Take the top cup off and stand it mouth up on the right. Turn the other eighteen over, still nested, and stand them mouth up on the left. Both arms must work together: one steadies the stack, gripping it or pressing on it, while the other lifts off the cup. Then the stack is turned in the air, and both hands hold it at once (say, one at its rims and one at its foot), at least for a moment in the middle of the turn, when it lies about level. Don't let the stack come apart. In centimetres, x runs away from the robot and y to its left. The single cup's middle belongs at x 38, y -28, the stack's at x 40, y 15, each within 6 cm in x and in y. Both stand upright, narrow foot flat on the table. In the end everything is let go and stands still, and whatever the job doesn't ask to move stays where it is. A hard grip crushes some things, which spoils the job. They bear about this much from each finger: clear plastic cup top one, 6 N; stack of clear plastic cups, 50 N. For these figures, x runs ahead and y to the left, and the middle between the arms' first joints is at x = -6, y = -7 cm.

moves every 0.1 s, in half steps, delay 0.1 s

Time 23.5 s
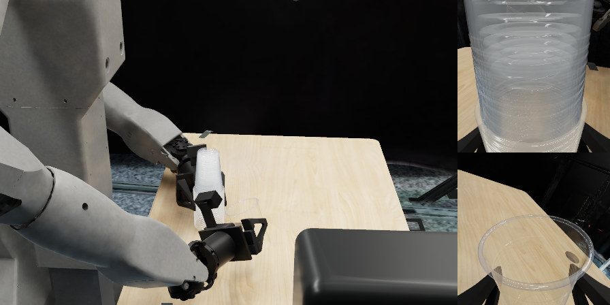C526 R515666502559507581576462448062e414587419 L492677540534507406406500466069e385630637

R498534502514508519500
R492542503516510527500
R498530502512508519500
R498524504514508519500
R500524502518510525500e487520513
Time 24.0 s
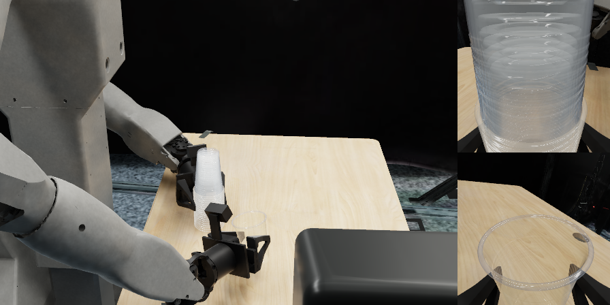C526 R516671501564508577576482438062e413591422 L492677540534507406406500466069e385630637

R498520502512508519500e485518511
R491522507509506513500
R489524507509506515500
R496518506509506513500
R496518506504502506500
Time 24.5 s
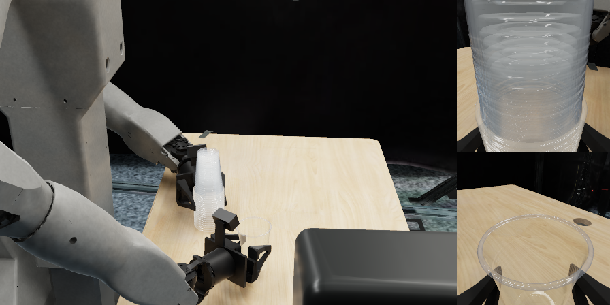C526 R516675501568510573574498432062e411593423 L492677540534507406406500466069e385630637

R496520504e487522515
R496518504e485522515
R491516507
R487514509
R495508506
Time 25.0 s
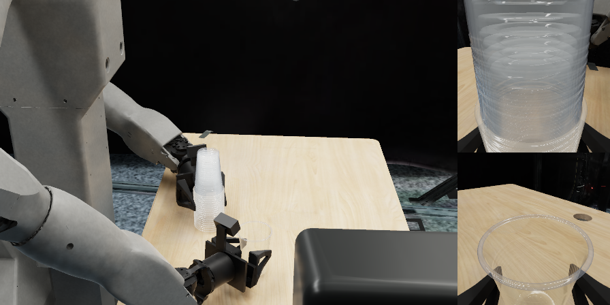C526 R516677501568509573573499432062e410596425 L492677540534507406406500466069e385630637

R498504504
R498504504
hold
hold
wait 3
R500500500500500500528 L504488506503496488490
